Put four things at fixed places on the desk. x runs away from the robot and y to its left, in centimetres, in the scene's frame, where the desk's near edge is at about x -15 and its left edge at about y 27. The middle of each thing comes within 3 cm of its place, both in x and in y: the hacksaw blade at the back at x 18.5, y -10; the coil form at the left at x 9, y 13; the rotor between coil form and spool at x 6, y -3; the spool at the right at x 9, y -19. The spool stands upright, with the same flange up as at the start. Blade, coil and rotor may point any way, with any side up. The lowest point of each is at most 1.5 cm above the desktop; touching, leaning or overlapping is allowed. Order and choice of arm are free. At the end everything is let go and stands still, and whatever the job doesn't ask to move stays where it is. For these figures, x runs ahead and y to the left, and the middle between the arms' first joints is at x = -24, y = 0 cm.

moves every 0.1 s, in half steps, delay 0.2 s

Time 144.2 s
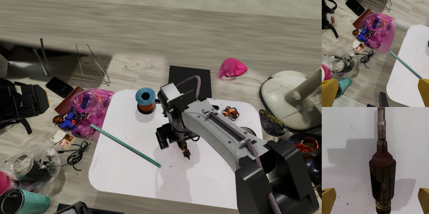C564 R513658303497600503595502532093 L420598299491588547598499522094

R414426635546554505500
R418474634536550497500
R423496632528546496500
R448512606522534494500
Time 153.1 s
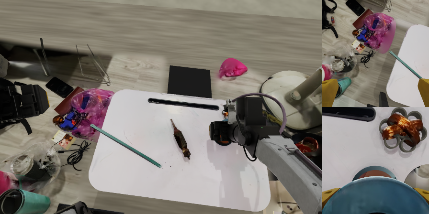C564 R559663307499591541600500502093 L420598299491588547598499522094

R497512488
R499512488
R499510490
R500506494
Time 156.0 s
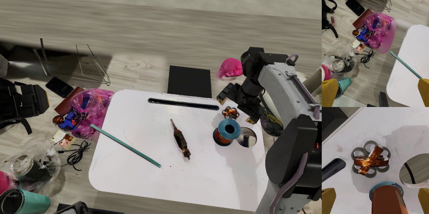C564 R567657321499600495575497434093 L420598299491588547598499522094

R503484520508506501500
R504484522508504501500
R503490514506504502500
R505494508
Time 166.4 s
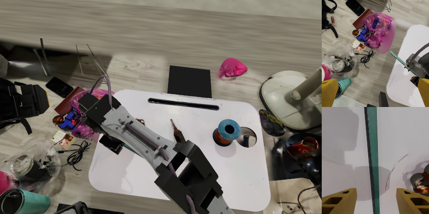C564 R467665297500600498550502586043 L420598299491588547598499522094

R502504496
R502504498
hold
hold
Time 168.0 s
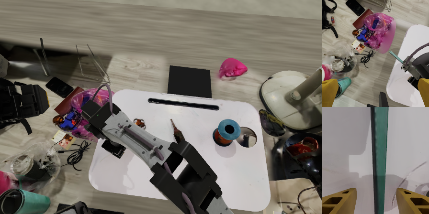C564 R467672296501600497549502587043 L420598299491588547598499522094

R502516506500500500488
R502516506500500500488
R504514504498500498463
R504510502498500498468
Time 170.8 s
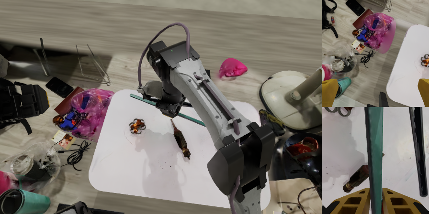C564 R512645319502600493540506591012 L420598299491588547598499522094

R614550546510478503490
R580574526506482502490
R551584510504484500490
R524570500502488500490
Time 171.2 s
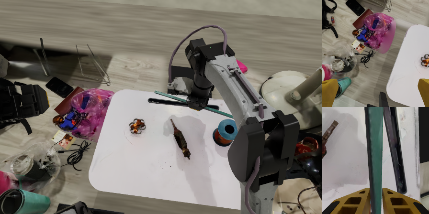C564 R533655329500600495534504594012 L420598299491588547598499522094

R512560493500492500490
R505538492
R504524494
R504506498
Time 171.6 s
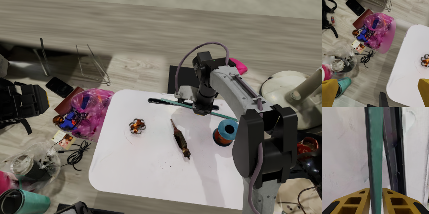C564 R537669330500600496528504596012 L420598299491588547598499522094

R502498498
R502492498502500500532
R502492500502500500532
R502492500502500500522
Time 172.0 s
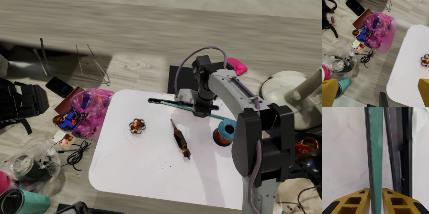C564 R537672329501600496528504596016 L420598299491588547598499522094

R502490500
R502490500
R502492500
R502490500
R502490502
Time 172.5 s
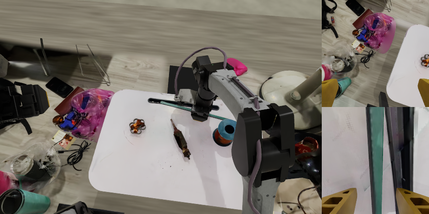C564 R538672329501600495527504596043 L420598299491588547598499522094

R502488504
R502488504
R502488504
R502490502
R500490504
R500490504
R500494504
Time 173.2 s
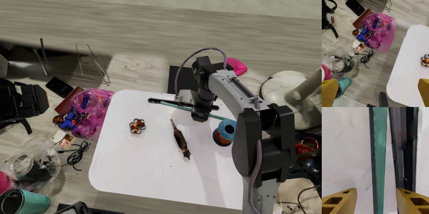C564 R538672329501600495527504596043 L420598299491588547598499522094

R500496504
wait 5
R504478498502502502500
R508456493502504502500
R524412474502518506540
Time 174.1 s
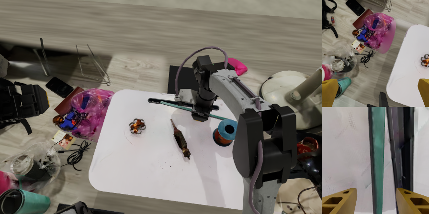C564 R538671329501600496527504596043 L420598299491588547598499522094

R535382457505532512540
R546364446511556519528
R549366432512574527511
R548376422514592533505
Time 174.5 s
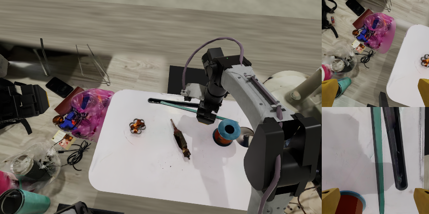C564 R543656326498600501536500593085 L420598299491588547598499522094

R546386420515602537500
R544390419519608537500
R546390418523610536500
R550394416524606530500
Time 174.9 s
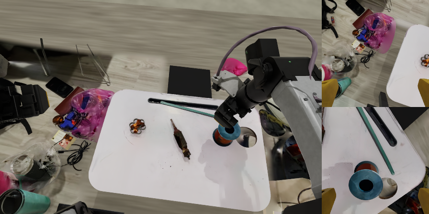C564 R556631314490598520573494568093 L420598299491588547598499522094

R556398418522602526500
R560408417516584521500
R569416423511570515500
R560430445507546510500
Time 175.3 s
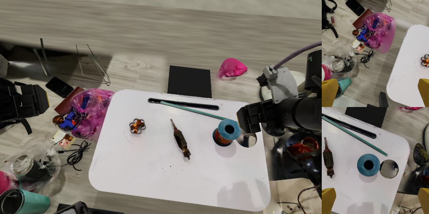C564 R566609298494590543598497521093 L420598299491588547598499522094

R546444465506526506500
R523474486500512504500
R508494499
R496502506
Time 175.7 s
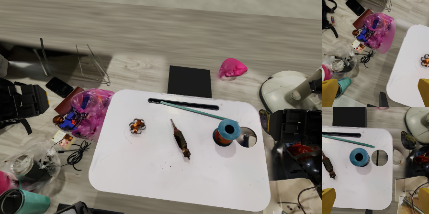C564 R576597286503588548600499495093 L420598299491588547598499522094

R497504508
R497504508
R497504508
R497506508
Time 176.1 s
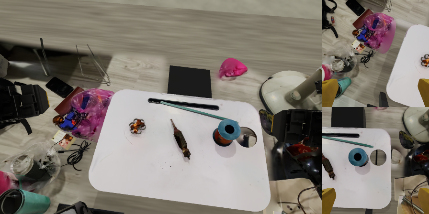C564 R576596286504588548600499493093 L420598299491588547598499522094

R496506506
R496504504
hold
hold
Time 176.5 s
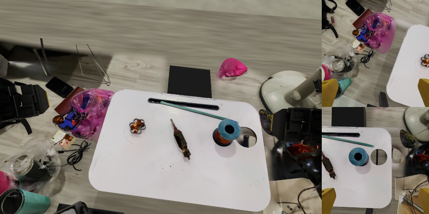C564 R576596287503588547600500494093 L420598299491588547598499522094

hold
hold
hold
hold
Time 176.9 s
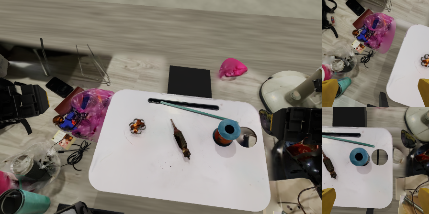C564 R576596287502588547600501494093 L420598299491588547598499522094

hold
hold
hold
hold
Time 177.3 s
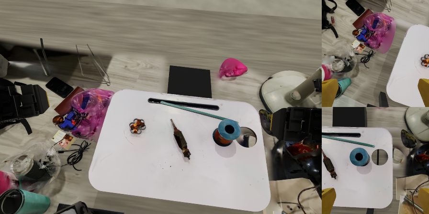C564 R576596287502588547600501494093 L420598299491588547598499522094

hold
hold
hold
hold
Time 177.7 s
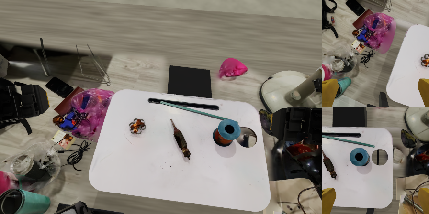C564 R576596287502588547600501494093 L420598299491588547598499522094

done
